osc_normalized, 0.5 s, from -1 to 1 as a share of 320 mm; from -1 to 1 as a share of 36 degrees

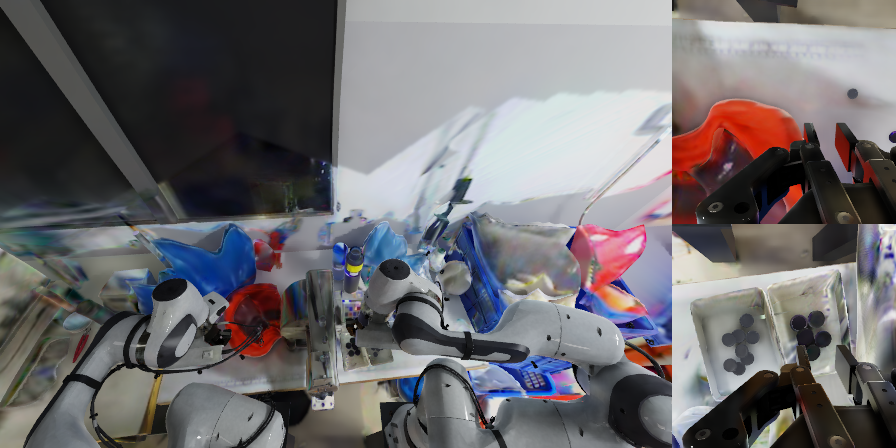R 223 -76 200, -14 14 -98, 1 99 14, 27. L 198 380 174, -8 0 -100, -15 99 1, 22. Camera -52 35 1065, 65 -3 -76, 0 -100 3

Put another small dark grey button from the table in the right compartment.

[0.001, 0.000, -0.001, 0.000, 0.000, 0.000, 0.38, -0.040, 0.195, -0.264, -0.001, -0.099, -0.022, 0.51]
